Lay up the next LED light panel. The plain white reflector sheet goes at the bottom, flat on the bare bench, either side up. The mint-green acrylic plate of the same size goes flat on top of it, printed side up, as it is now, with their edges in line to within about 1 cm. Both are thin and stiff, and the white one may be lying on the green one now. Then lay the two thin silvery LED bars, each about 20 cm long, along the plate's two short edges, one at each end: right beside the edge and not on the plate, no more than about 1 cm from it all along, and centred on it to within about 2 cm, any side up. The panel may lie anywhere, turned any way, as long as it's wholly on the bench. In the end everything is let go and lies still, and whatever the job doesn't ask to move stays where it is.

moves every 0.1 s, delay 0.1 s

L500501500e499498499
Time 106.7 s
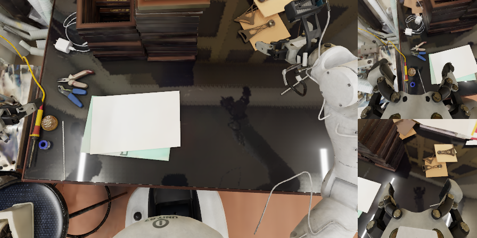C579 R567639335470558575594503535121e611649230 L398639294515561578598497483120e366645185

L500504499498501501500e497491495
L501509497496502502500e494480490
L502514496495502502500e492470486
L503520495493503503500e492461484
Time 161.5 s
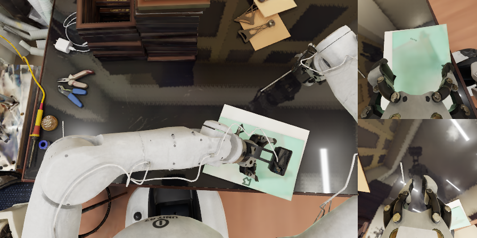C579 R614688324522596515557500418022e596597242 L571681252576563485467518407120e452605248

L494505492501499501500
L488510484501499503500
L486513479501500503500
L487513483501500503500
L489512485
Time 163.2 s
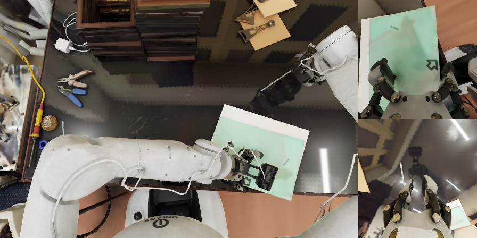C579 R614688324521596515557500417022e596597242 L564693243573567487467517407120e450608249

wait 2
L502501504
L502501507
L502501508
L503501509
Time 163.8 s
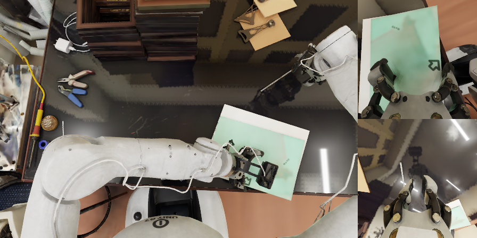C579 R614688324521596515557500417022e596597242 L564693244573567487467517407120e451609249

L503501510
L503501511
L503501512
L503501512
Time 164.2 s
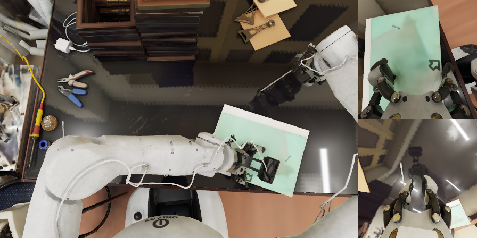C579 R614688324521597515557500417022e596597242 L566693248573567486467517407120e452609249

L501501508
L501501507
L501501507
L502501508
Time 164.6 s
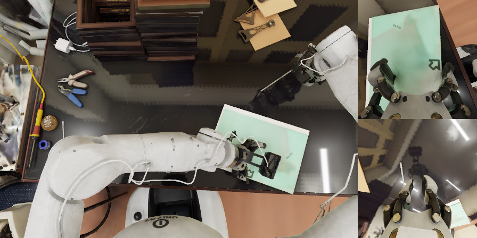C579 R614688324521596515557500417022e596597242 L567693250573567486467517407120e452610249

L501501505
L501502505
L501501506
L501501507
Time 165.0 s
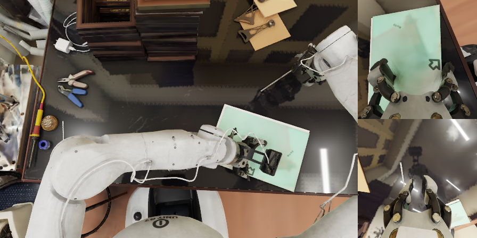C579 R614688324521597515557500417022e596597242 L568693252573567486467517407120e453611248

L500501504
L499501502
hold
hold
